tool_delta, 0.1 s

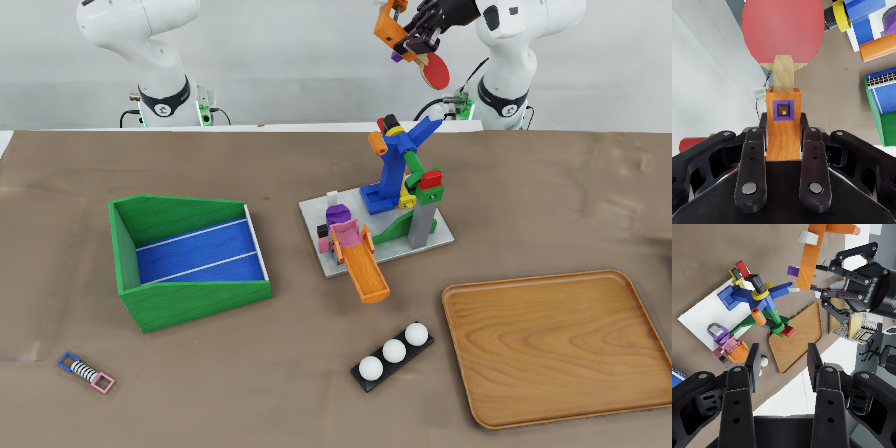R -44 438 756, 66 74 -15, 73 -67 -14, 42. L 128 550 775, -54 78 31, -28 17 -94, 31. Camera 896, 2 82 58, 100 -2 0

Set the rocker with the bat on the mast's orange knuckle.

R493505526503497497499 L465536515481480486469
